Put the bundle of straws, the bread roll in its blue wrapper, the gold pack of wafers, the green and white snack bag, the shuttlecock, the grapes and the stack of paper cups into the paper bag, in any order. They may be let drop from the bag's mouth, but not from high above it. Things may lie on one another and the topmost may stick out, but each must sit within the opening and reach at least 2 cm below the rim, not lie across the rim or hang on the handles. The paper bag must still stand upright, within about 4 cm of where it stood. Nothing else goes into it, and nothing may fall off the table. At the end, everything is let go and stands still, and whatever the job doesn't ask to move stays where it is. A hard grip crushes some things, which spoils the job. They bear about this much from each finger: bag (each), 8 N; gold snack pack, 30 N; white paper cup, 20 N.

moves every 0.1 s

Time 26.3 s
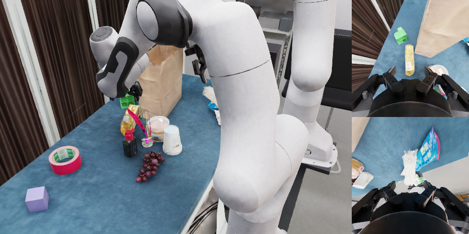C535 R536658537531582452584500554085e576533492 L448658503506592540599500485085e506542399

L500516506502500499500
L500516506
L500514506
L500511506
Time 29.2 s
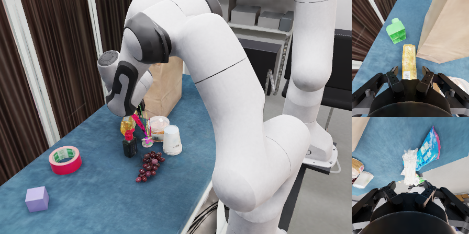C535 R537657537531582452584500554085e576532492 L450680512507591542599499487072e497556410

L496529508
L497519508
L498512507
L498506507500500501468
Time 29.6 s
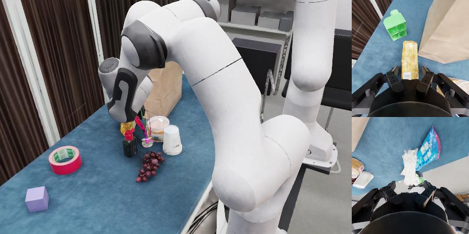C535 R537657537531582452584500554085e576532492 L449686513507591541599498488071e495560412

L498503506500500502468
L498502506500500502471
L499503505500500502480
L499503504500501501488
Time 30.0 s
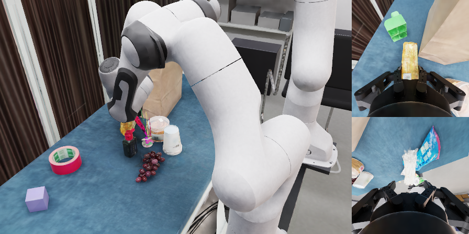C535 R537657537531582452584500554085e576532492 L449685514506591542599499488042e495560412

L499504502
L499504501
L499504500
L499504500
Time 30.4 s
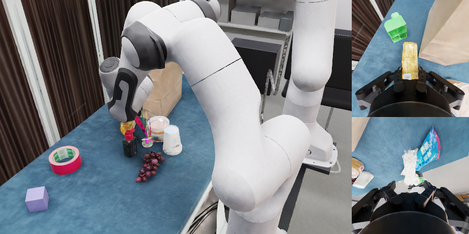C535 R537657537531582452584500554085e576532492 L449686514506590542599499488040e495561413

L499503499
L499503499
L500503499
L500503499
L496493494
L492483489
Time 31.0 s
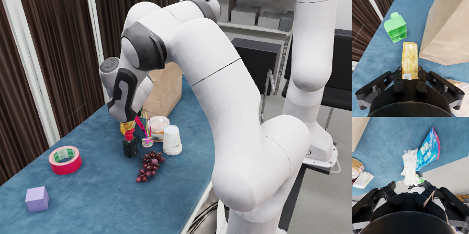C535 R536657537531582452584500554085e576532492 L449686514506591542599500487040e495561412

L487464480502500499500
L483446471503501498500
L484427463507503497500
L494434467506504496500
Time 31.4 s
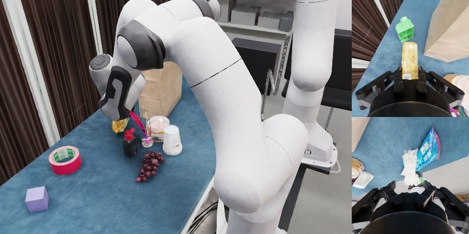C535 R536657537531582452584500554085e576532492 L442680511505590544599501487040e494558409

L500429464507505495500
L507427462509506494500
L509422461512507493500
L511437467510506495500
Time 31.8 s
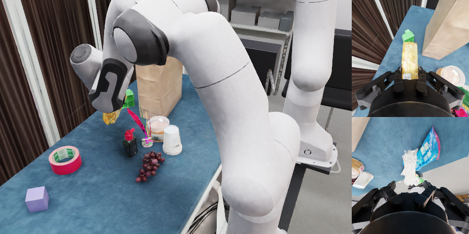C535 R536657537531582452584500554085e576532492 L437661503511584552599498483040e494548396

L510435464511507495500
L512433463512508495500
L513433465513508494500
L512435465512507495500
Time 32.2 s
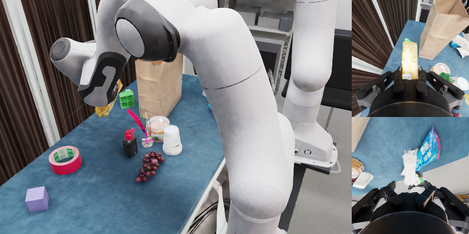C535 R536657537531582452584500554085e576532492 L434646495517578561597496477040e497542387

L514451473508505497500
L518467482505504498500
L521480491503503499500
L522486495503503498500
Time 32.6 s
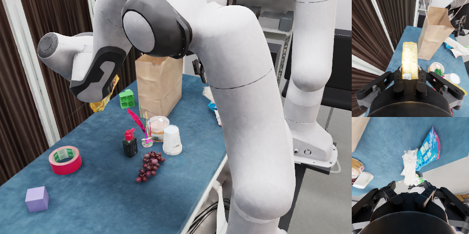C535 R536657537531582452584500554085e576532492 L433639491520575563597496475040e501538383

L520488495502502498500
L517487494502502499500
L513487493
L509487494
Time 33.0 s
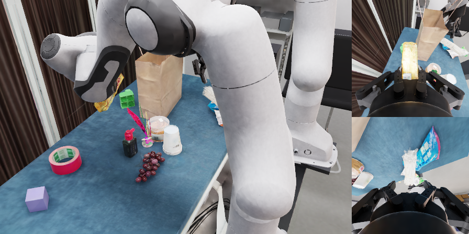C535 R536657537531582452584500554085e576532492 L437638491522574564596495473040e502537382

L505490495
L502495497
hold
L499502501
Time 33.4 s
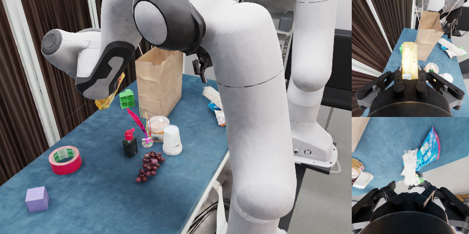C535 R536657537531582452584500554085e576532492 L438635489521574564596496473040e505535381

L498503503
L497503503
L497502503
L497502503
L497502503
L497502503
L497501503
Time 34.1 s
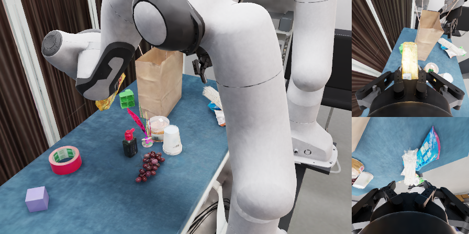C535 R536657537531582452584500554085e576532492 L439636489522574564596495473040e505536381

L497500503
L497499503
L498499502
L499500501
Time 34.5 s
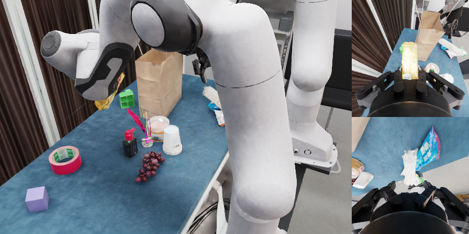C535 R536657537531582452584500554085e576532492 L438636490522573564596495473040e504536382

L500500501
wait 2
L506495507502501499500
L512490514504502498500
L520482522507503497500
L525477528509504497500
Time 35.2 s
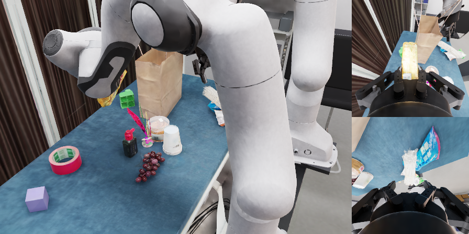C535 R536657537531582452584500554085e576532492 L441633494524570567596495471040e505536382

L528474530510505496500
L530472530510505496500
L530472529510505496500
L530472528510505496500
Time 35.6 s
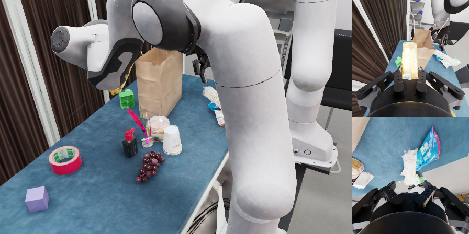C535 R536657537531582452584500554085e576532492 L449626503529562573594495466040e506536383

L530472528510505496500
L530471528510505497500
L530471528510505497500
L530471528510505497500
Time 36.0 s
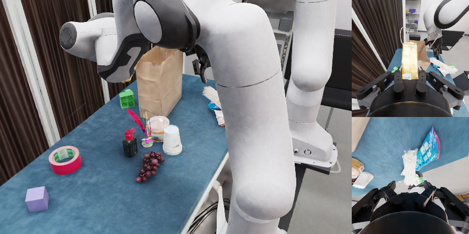C535 R536657537531582452584500554085e576532492 L457618513535554577592496461040e507536384

L530472528510505496500
L530472528510506496500
L529473529510506496500
L529474530510506496500
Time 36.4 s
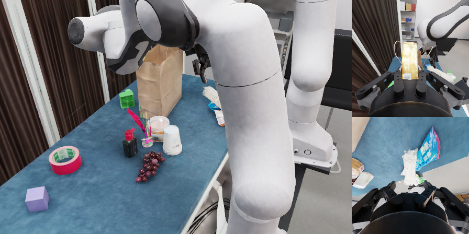C535 R536657537531582452584500554085e576532492 L466610521540545580590497456040e507536385

L528475531510505496500
L528475532510505495500
L528475532511505495500
L528475533511506495500
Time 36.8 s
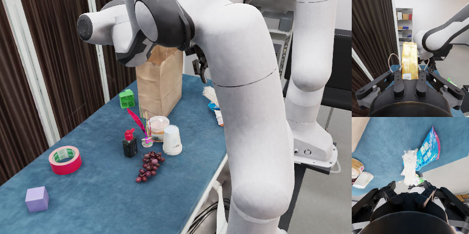C535 R537657537531582452584500554085e576532492 L474602530545536582588499452040e507537387

L526490530510506496500
L523505528509505496500
L515524519507504497500
L508539512504502497500
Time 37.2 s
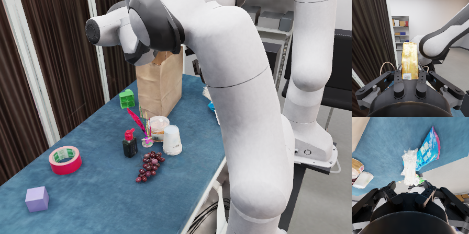C535 R537657537531582452584500554085e576532492 L481603536550528582585500448040e503540390

L502547507502501498500
L499549505
L499545504
L500540504
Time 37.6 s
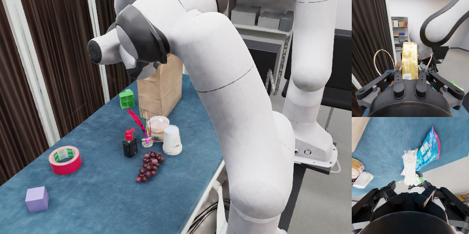C535 R537657537531582452584500554085e576532492 L481617537552526582585499447040e497545393

L501526504500499500518
L501514504500499501518
L501505504500498501516
L501501503499498501507
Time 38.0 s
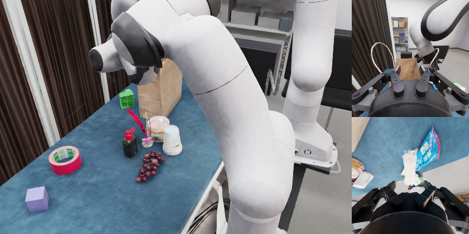C535 R537657537531582452584500554085e576532492 L480621537552525582585499447058e494547394

L501502503
L502503502
L502504501
L501503499
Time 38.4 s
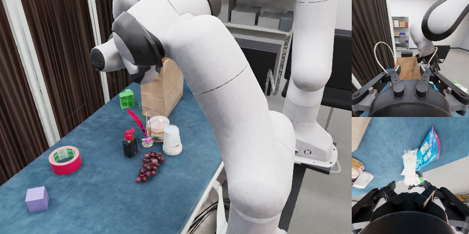C535 R537657537531582452584500554085e576532492 L481621538551525582585500448058e495547395

L500502498
L499500498
L499499498
L495493489
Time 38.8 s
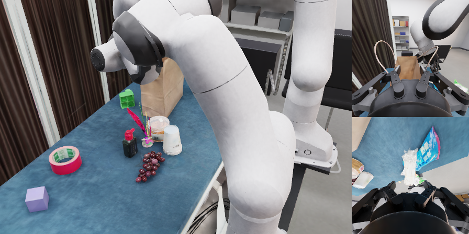C535 R537657537531582452584500554085e576532492 L481622538550526583586499448058e495547395

L491488481
L490478474496501503500
L492469467491501504500
L500464470484502507500
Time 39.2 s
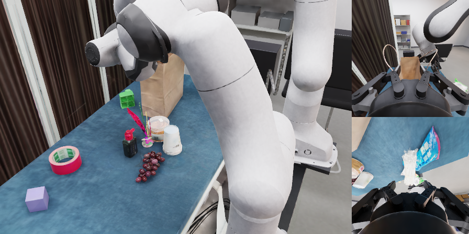C535 R537657537531582452584500554085e576532492 L476616535547530583587502450058e499543393

L509463474478502510500
L515468479475502511500
L517476484474501512500
L514486487473500513500
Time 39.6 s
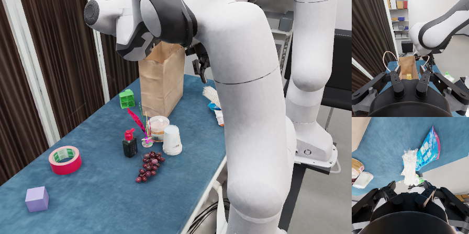C535 R537657537531582452584500554085e576532492 L478605531545548575585502448058e509536389

L510493490473499513500
L506497493473499513500
L504499494474499513500
L503501494474499513500
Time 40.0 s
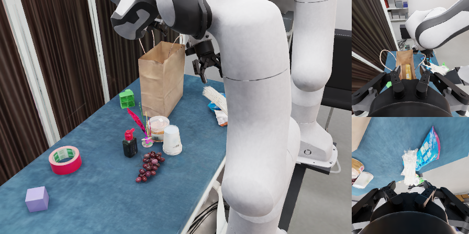C535 R536657537531582452584500554085e576532492 L481601529535571561585502448058e516534390

L503502493474499512500
L502504493474499511527
L501504493474499511527
L498506495478499509524
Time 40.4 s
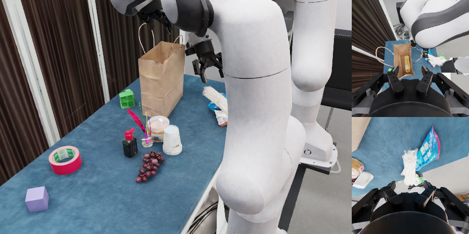C535 R536657537531582452584500554085e576532492 L485599527522589541585503447073e519534392

L496508498482498506516
L493511500488498503508
L491513499491498501500
L490514499493499500500
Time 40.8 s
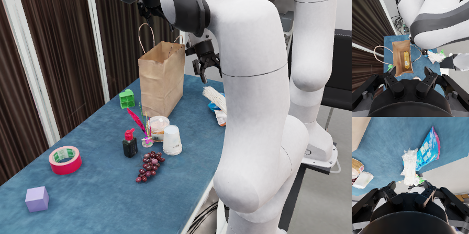C535 R537657537531582452584500554085e576532492 L485598528518592534585502448085e518535395

L490513497494499500500
L492512497494499500500
L494509499496499500500
L497505500
